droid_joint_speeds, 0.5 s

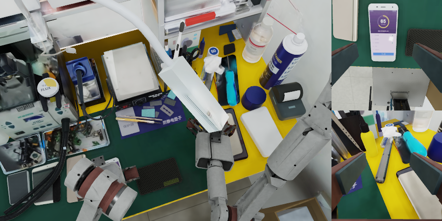R joints -17 103 120 90 33 -98 -12, 539 -146 68, 85 -33 -42, -41 -91 -11, 66. L joints -109 -101 138 -117 -2 133 -53, 419 164 94, 11 1 -99, 5 -100 0, 78. Camera 277 70 808, 37 -12 -92, -31 -95 0

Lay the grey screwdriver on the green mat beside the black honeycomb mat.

[-0.18, -0.02, 0.21, -0.41, 0.07, 0.03, -0.28, 0.53, 0.00, 0.00, 0.00, 0.00, 0.00, 0.00, 0.00, 0.00]
